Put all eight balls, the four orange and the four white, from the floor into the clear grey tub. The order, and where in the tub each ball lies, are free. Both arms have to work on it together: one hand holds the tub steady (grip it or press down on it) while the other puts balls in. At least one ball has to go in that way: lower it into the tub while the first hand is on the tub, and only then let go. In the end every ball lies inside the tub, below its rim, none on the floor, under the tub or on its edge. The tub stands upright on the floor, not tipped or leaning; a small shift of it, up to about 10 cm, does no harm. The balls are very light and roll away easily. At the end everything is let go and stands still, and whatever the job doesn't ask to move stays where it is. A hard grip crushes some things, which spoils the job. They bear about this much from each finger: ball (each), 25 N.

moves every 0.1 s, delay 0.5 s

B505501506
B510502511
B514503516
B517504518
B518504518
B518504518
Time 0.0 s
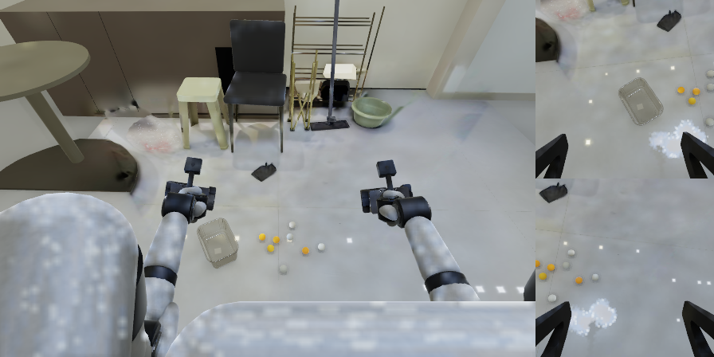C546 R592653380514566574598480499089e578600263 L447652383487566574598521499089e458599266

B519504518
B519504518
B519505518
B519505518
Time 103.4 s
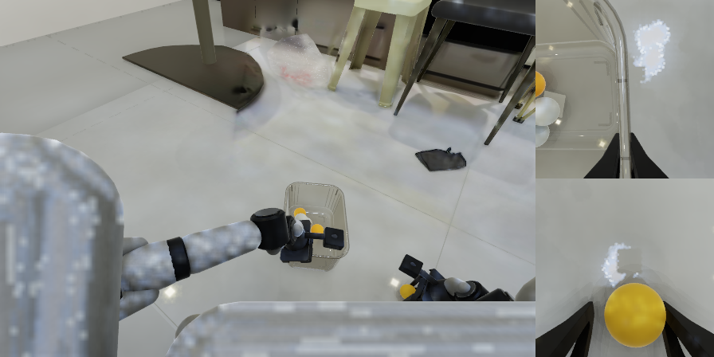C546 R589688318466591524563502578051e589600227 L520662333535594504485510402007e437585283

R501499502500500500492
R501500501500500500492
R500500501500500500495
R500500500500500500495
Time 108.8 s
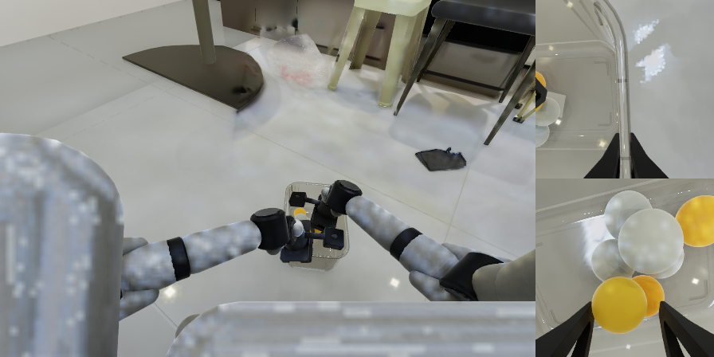C546 R532677364483598504533502594053e568594285 L520662333535594504485510402007e437585283

R502467499
R506452497
R512445498500501499500
R528451499500505499507
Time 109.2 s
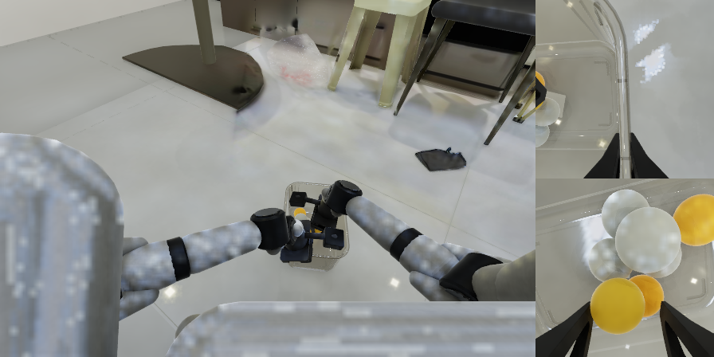C546 R532677364483598505533501594053e569594285 L520662333535594504485510402007e437585283

R541462499499507500507
R547482496499508499500
R544494494499507499500
R535501490498506500500
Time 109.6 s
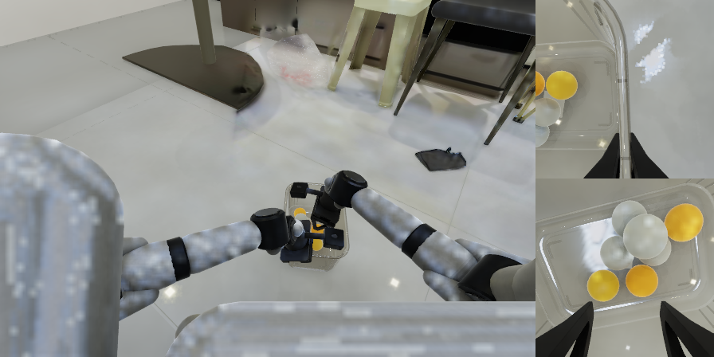C546 R533660363483598506534500594053e577591283 L520662333535594504485510402007e436585283

R535504488498506500500
R535504489498506501500
R535504489499505501500e518495486
R534505487499505500500e518495484
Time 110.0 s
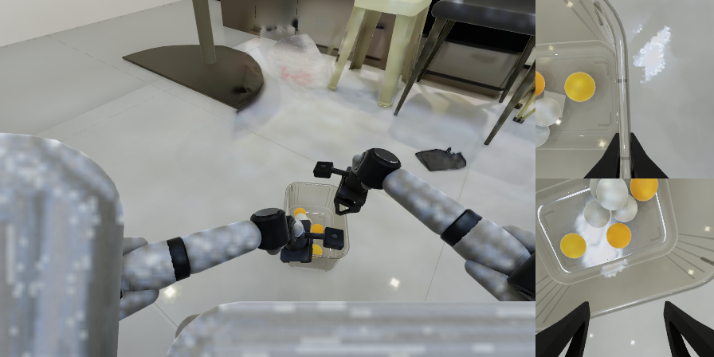C546 R547648364484598509542498591059e587586281 L520662333535594504485510402007e436585283

R535505486499505499500
R534505486499506500500
R533506484499506500500
R532507482500505500500
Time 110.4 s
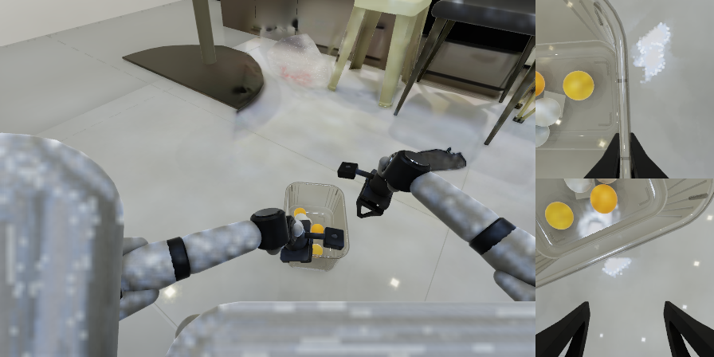C546 R563649361484598509551500586059e594585275 L520662333535594504485510402007e436585283

R531508481499505500500
R530510478499505500500
R528511477499505501500
R527511477499505501500
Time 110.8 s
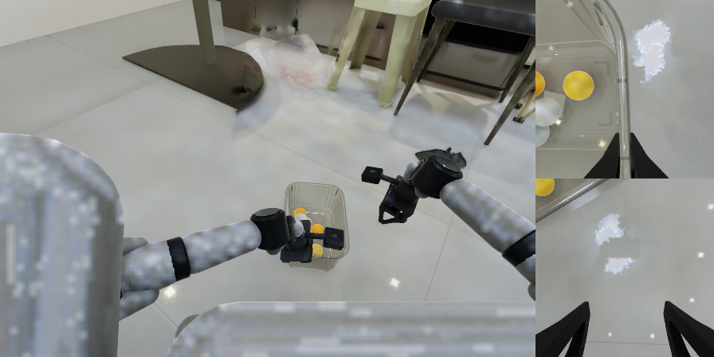C546 R576650357485598510557500582059e599584269 L520662333535594504485510402007e437585283

R526512475499505500500
R524512474499505500500
R523513473499505501500
R522513471499505501500
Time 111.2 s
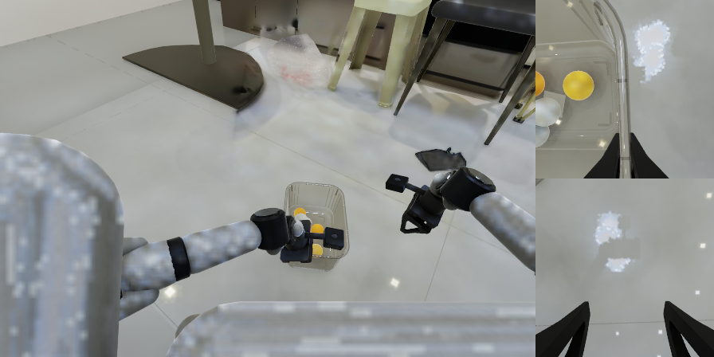C546 R591652349486598512564499577059e603584259 L520662333535594504485510402007e437585283

R521512470499505500500e503501475
R518513470499505501500e501501476
R518512469499505501500
R517512468499505501500
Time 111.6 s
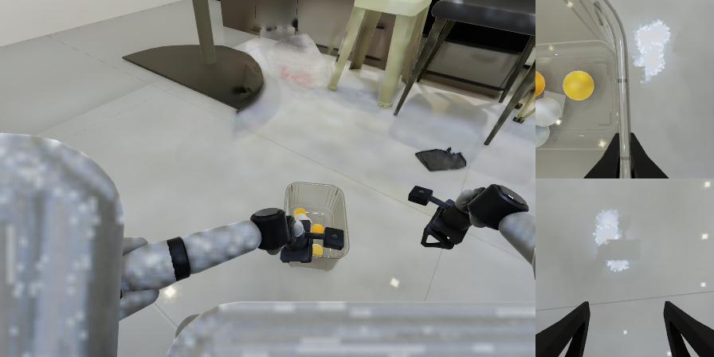C546 R602655340487598513571500571059e605585250 L520662333535594504485510402007e437585283

R515513468498505501500
R513513467499505501500
R512511467499506501500
R510513465499506502500
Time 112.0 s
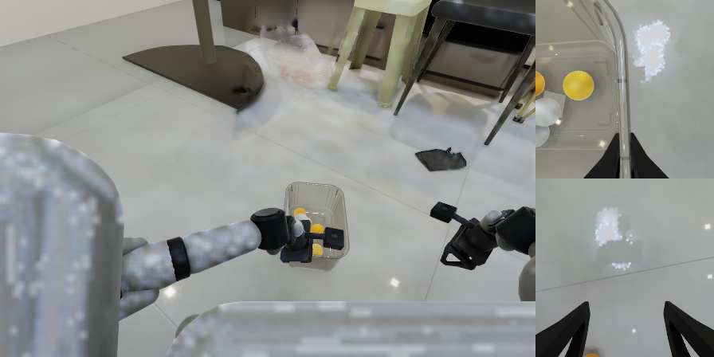C546 R611658331488598514576499566059e605586241 L520662333535594504485510402007e437585283

R508512465499506502500
R509511465500506502500
R507511465500505502500
R506512464499504502500
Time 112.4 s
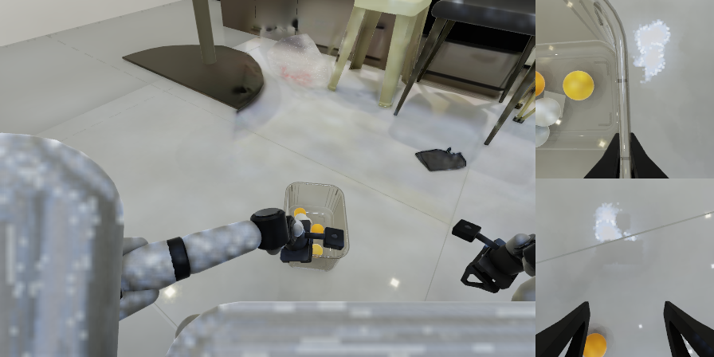C546 R621662317491599514581499559059e602588229 L520662333535594504485510402007e437585283

R504511467499503502500e478510478
R504510472e477512482
R503508477500502501500
R503508482
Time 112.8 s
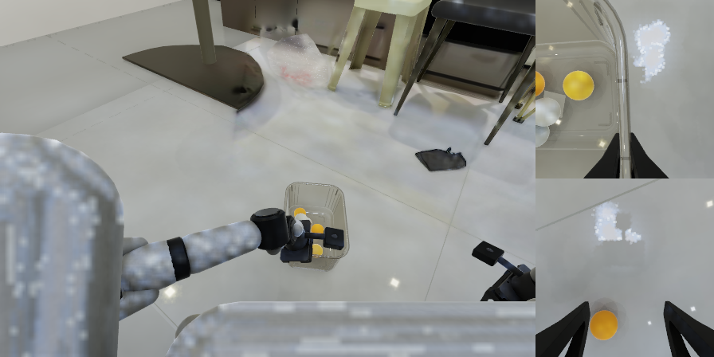C546 R625665306492599515585499553059e598589220 L520662333535594504485510402007e437585283

R503509485
R503509488e485510497
R504507490e483513498
R501507491
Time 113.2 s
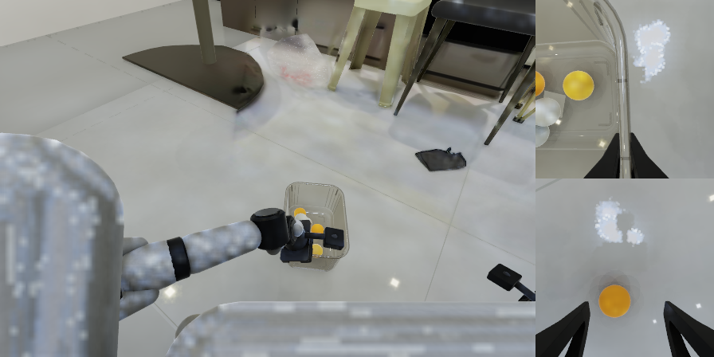C546 R628668294491598515586500550059e591592212 L520662333535594504485510402007e437585283

R501504496
R503503496
R503505493e486511502
R502504495e483513504
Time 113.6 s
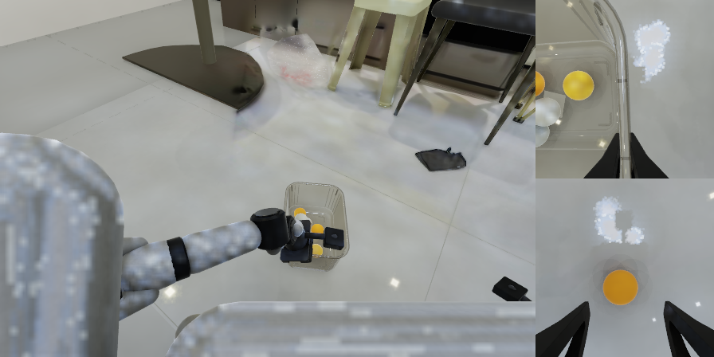C546 R629672287491599514587500550059e586594209 L520662333535594504485510402007e437585283

R499503498
R500500503
R501500503
R501500502
